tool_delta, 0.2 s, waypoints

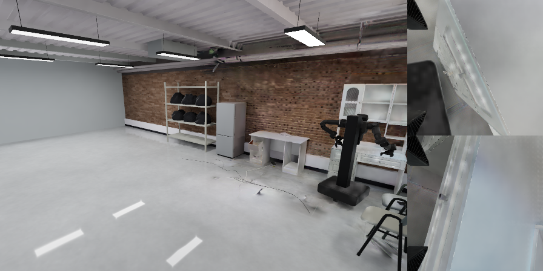R 2907 1076 3058, 32 68 66, 90 0 -44, 108. L 2446 1077 3461, 41 90 17, 38 1 -92, 108. Camera 1109, 0 23 97, 100 0 0

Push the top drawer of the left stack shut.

done
